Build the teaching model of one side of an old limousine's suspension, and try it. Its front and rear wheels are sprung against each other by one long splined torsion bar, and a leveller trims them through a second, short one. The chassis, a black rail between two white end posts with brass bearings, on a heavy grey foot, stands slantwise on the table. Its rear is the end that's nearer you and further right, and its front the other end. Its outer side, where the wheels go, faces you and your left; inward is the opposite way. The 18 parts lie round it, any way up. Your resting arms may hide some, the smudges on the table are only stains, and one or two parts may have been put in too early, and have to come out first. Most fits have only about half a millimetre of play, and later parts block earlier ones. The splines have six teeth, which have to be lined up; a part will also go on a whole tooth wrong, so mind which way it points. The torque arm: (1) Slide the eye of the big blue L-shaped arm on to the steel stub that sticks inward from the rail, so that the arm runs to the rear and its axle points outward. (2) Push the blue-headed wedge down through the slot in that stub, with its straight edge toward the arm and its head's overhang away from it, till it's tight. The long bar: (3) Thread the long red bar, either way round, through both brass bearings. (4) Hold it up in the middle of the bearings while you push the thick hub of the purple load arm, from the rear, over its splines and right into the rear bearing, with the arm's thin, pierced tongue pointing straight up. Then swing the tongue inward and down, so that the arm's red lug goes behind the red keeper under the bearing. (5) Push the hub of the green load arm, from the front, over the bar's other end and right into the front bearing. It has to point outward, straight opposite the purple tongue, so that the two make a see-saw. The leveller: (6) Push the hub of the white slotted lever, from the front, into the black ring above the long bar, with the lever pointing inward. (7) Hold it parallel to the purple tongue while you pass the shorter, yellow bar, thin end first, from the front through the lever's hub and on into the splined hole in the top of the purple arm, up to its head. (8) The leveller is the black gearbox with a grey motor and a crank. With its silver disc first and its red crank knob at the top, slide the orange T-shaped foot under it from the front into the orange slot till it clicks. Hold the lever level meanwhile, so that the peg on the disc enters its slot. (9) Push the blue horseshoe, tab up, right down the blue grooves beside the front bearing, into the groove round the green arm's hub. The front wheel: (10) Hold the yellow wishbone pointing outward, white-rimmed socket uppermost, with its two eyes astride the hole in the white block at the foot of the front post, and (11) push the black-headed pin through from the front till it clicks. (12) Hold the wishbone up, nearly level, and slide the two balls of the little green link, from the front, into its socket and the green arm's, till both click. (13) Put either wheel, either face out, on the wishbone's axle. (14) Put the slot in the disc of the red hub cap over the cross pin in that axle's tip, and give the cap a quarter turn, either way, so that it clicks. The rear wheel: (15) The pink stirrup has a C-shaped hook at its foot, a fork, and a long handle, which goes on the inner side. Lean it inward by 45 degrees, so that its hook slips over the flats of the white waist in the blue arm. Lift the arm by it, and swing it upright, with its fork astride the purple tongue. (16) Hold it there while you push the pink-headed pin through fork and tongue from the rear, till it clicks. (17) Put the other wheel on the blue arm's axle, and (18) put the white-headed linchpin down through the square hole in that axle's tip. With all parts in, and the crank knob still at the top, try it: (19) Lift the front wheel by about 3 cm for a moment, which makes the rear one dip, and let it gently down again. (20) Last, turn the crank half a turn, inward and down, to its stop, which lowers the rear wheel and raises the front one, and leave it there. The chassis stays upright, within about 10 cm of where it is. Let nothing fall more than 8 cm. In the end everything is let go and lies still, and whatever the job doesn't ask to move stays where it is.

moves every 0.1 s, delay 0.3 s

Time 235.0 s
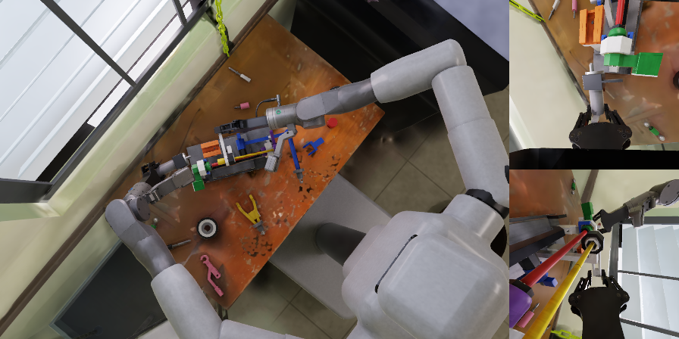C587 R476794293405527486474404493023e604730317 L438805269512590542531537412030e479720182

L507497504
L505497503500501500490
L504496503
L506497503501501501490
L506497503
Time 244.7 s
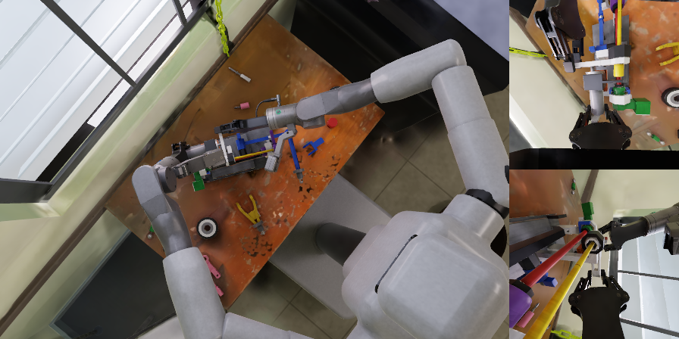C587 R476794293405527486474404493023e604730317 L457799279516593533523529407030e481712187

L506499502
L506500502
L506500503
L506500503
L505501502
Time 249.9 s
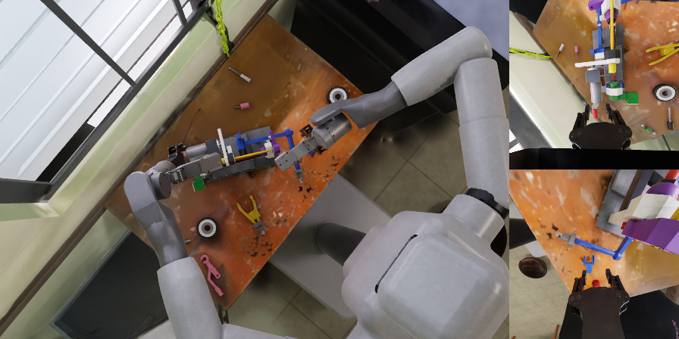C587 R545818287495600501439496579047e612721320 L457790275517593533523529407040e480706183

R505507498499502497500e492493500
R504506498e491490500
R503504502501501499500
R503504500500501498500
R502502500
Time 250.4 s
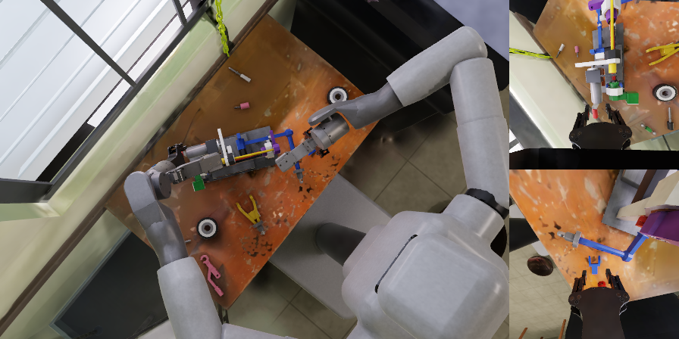C587 R547822286499600499441500581047e610720320 L457790275517593533523529407040e480706183

Re497494500
Re497494500
R499500502
hold
hold
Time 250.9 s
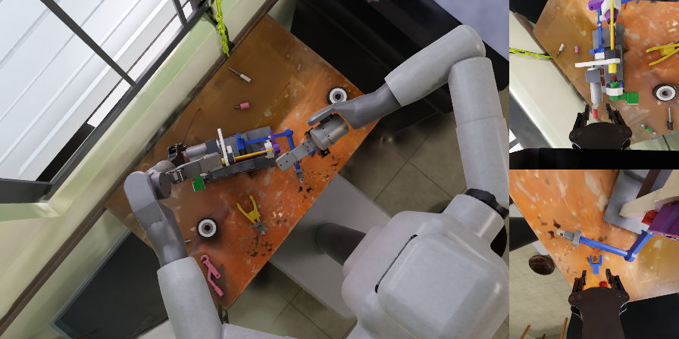C587 R548823286501600499442501581047e608719320 L457790275517593533523529407040e480706183

hold
R500508500500500500495
R501514500500500500495
R503514500
R502512500e492494499
R501510500e490491499
R501507503
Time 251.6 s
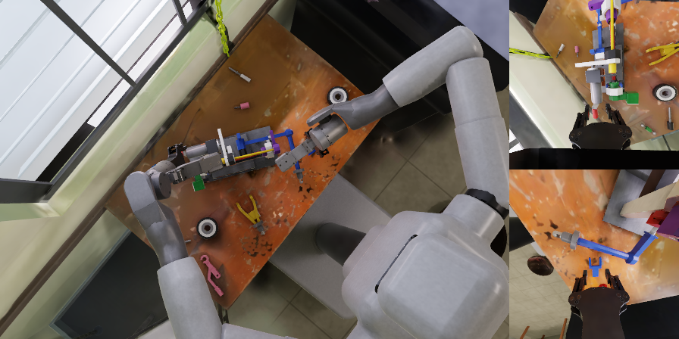C587 R548827286501600499442501581043e607719320 L457790275517593533523529407040e480706183

R501507502
R501506501
R501506501e491493499
R500507500e489491498
R499505503
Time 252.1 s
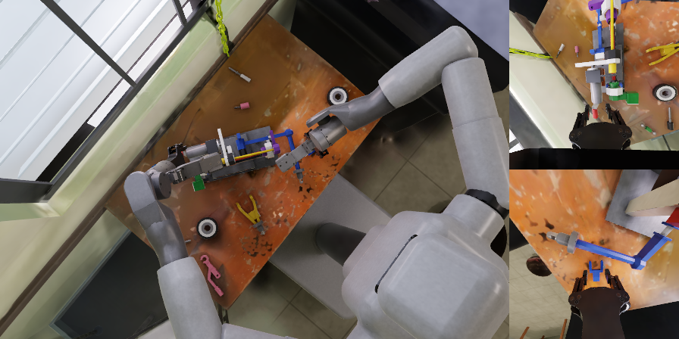C587 R549831286501600499442501581043e604718319 L457790275517593533523529407040e480706183

R500503502
R501502501
R501502501500500500460
R501502501500500500460
R502502500500500500468
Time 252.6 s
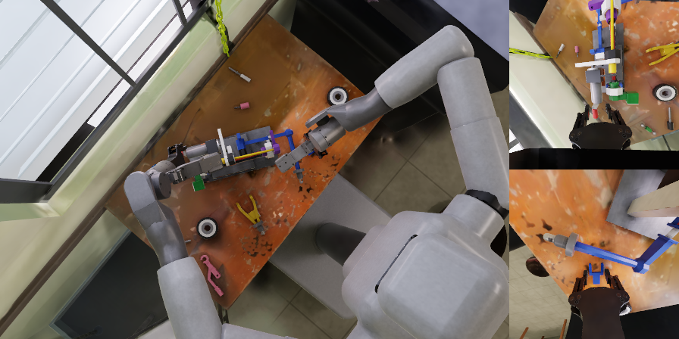C587 R548832286501600499442501581042e601716319 L457790275517593533523529407040e479706183

R502502500500500500468
R502502500500500500468
R502502500
R502502500
R502502500
R502502500
R502502500
R502502500
R502502500
R502502500
R502502500
R502502500
R502502500
R502502500
R502502500
R502488500 L502494497503503502500
R501474499 L504487494505506503500
R490468491503492503490 L506481488507510504500
R480469484505485506490e482474495 L508479486509513506500
R477472479505483506490e475472492 L508483485510513506494
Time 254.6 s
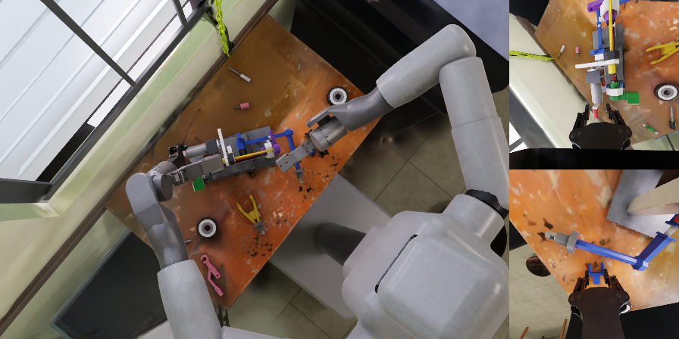C587 R549828286501600499442501581034e600713319 L458787275516592536518533407040e479704178

R478474482506483506490 L509487486510513505494
R486483488504489504490 L506493489506508503500
R487484488504489504490 L506494490506508503484
R482479484506486505490e479475487 L508492488508511505485
R486483486504489504490e480475487 L505494489506508503491
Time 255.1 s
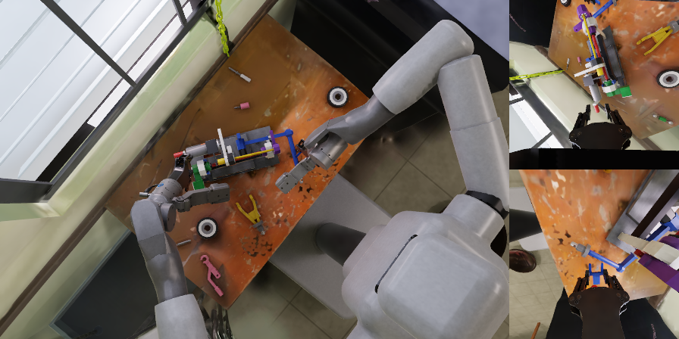C587 R539816278491599507424489564034e593703316 L461779269517587547495548413035e477700164

R485483488504488504490 L506494490506508503500
R483479485505486505490 L507492489508511505500
R486483487504489504490 L506493491506508504500
R486483487504489504490 L506493491507508504500
R481479483505486505490e484474480 L508491489509511505500
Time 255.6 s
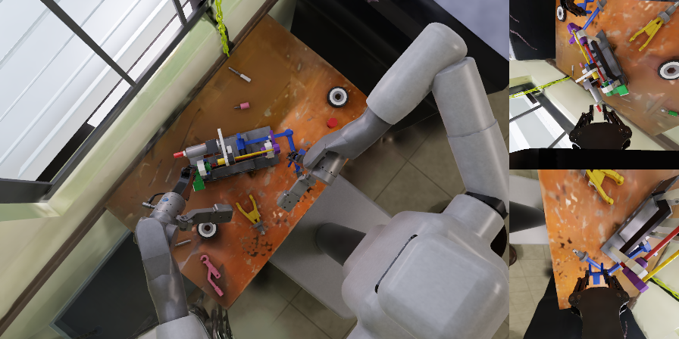C587 R531806271481598512413478544034e586693311 L464776263519581555474558423020e477701154

R485483486504489504490e487476482 L505494490506508503500
R486483489505488504490 L506494491506509503500
R483480484506485505490 L508492488509512505500
R487485488504490504490 L506495491506507502500e503511483
R487486489504489504490 L507495491506507502500e503511484
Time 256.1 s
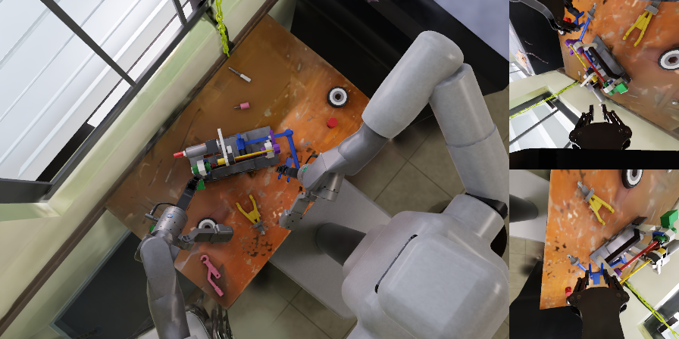C587 R523798264472595514408469523034e579684303 L467772259523576561457564437020e479703144

R482483486506485505490 L509492488509512505500
R480482484508483506490 L509491485510513506500
R479482485509483507490 L509491485511513506500
R480485487509483506490 L510491485511514505500
R481487488509483506490 L509491485510513505500
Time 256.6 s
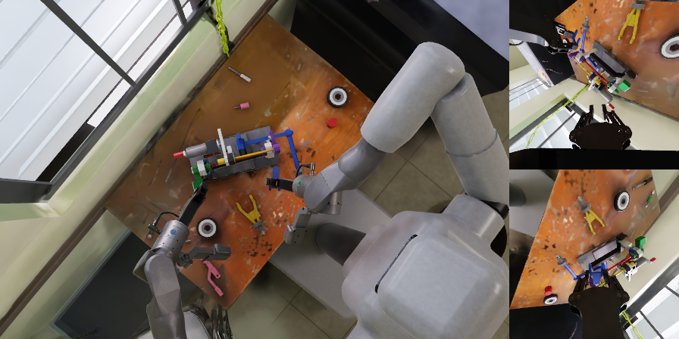C587 R514790257460590515409460496034e575675295 L471768253529568567440567458020e481707136

R482489492509484506490 L509495486510513505500
R482490493509485506490e496498493 L509499485510513506500
R482491494510485507490e496502496 L507504487509511505500
R483494492509485506490 L507505489508510504500
R484495493509485505490 L503505493503505502500
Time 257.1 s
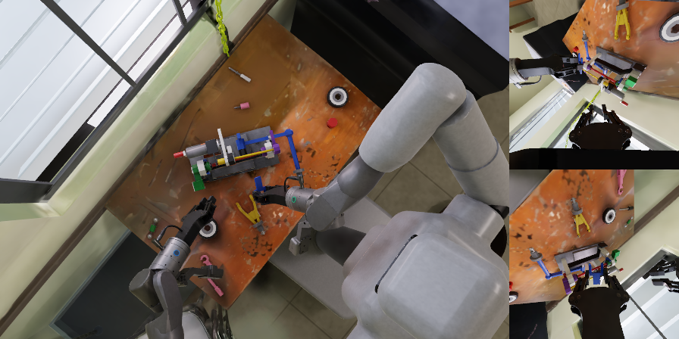C587 R504783251445582515420454462034e572669285 L476764245540559570425565489020e483710129

R482492494509484506490e496500495 L500504497
R482492494510484507490e497504500 L499502499
R484495495508487506490
R491498497505492503490
R492497498505493503490
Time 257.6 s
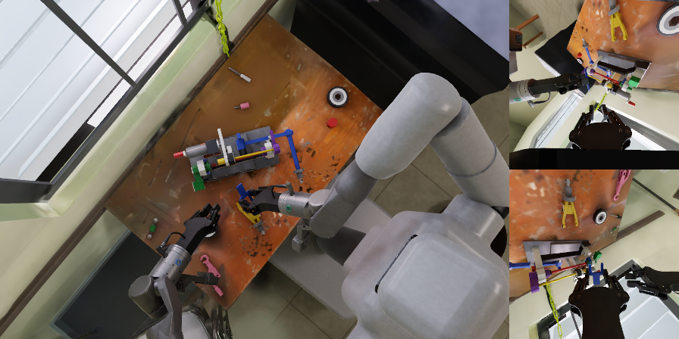C587 R494779247432573510442454433034e570669282 L478765243545556570422562500020e484712127

R490496496506491504490e499508508
R490496497505492503490e500511514
R493498497502495502490
R493497497503495502490
R494498498503494502490e500507509
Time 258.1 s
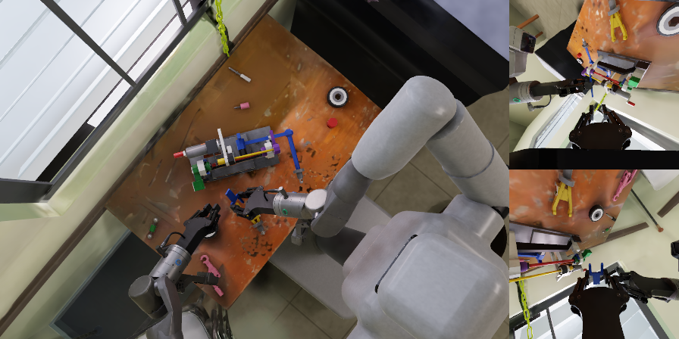C587 R489777245427568505456459420034e569670282 L478766243545556570422562500020e484712127

R493497498503494503490e501510513
R494498498502496502490
R496498497502497501490
R498499499e501507508
Re501507509
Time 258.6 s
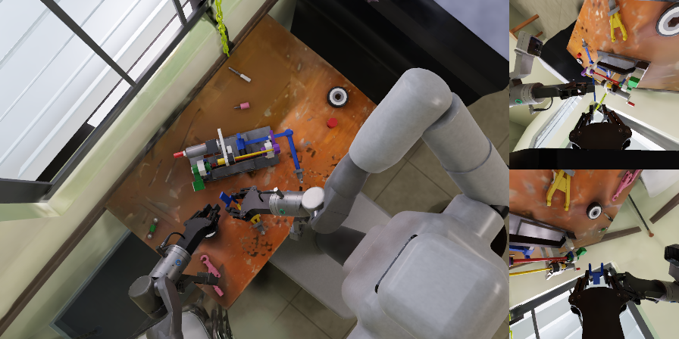C587 R486776244424565501466462414034e569673285 L478766243545556570422562500020e484712127

hold
hold
hold
hold
L505504505
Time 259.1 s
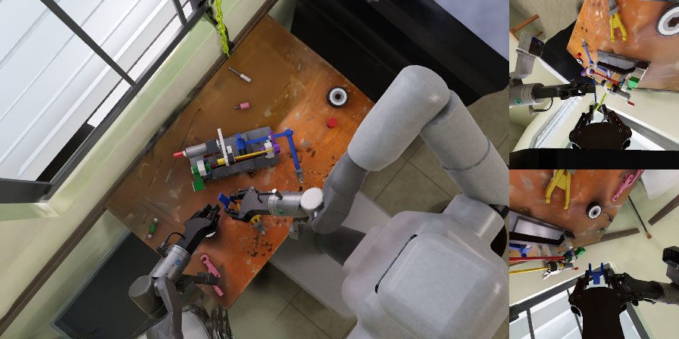C587 R485776244423564501467463413034e569674287 L478766243544556570422562500020e484712127

L510508509501500500500
L513509510
L510506506
L508504506
L507504506
L507504506
L506504506
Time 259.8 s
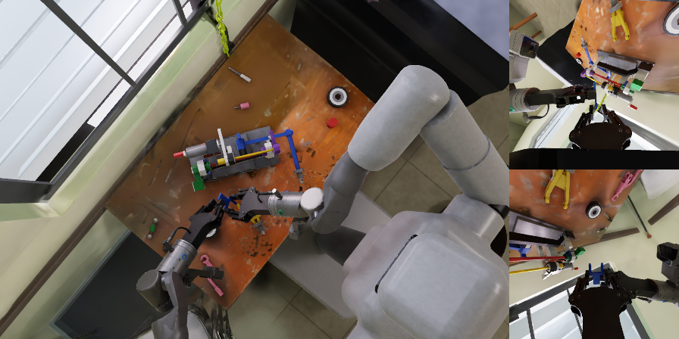C587 R485776244423564501467463413034e569674287 L481769246544555571422562500020e484713129

L506504506
L506504505
L505502504
L504501502
L503500501
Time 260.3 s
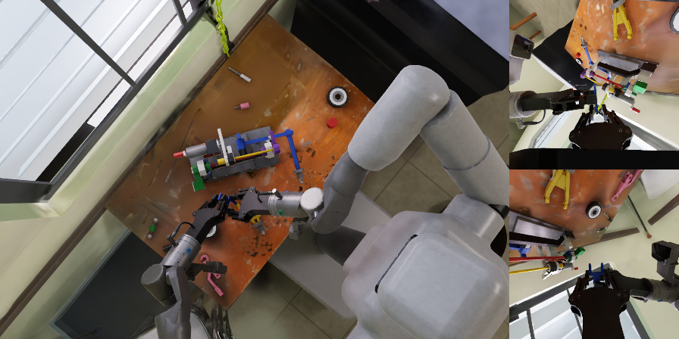C587 R485776244423564501467463413034e569674287 L482771249544555571422562500020e483713130

L502500501500501499480
L502499501500501499480
L502500501500501500491
hold
hold
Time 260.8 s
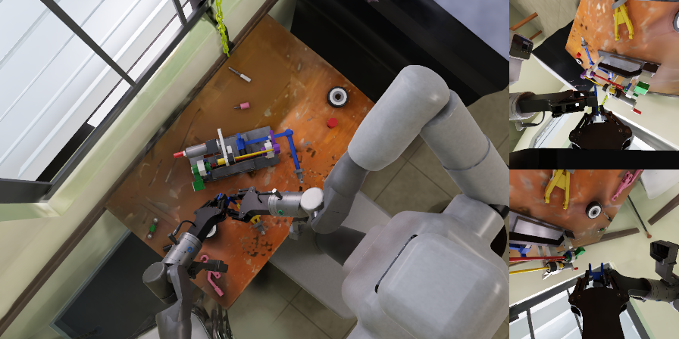C587 R485776243423564501467462413034e569674287 L483771249545555571422563501005e482713131

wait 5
R500499500500500500515
R500499500500500500515
R500499500500500500513
hold
hold
hold
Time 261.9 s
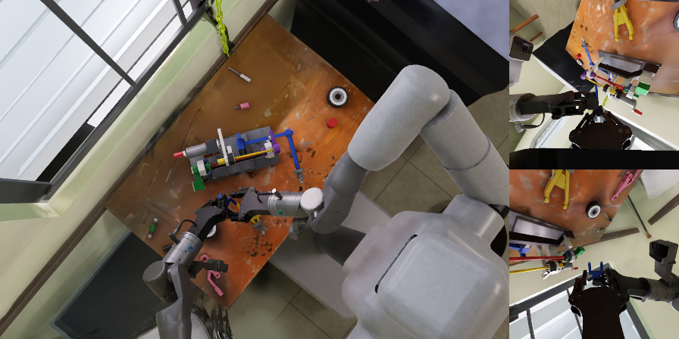C587 R485776244423564501467463413047e569674287 L483772249545555570422562501005e482713131

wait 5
R509493500
R518486500
R514485515497503500500e523497522
R508488529495505500500e528503532
R503495521496504500500
R497501520497504499500 L498500502502498502497
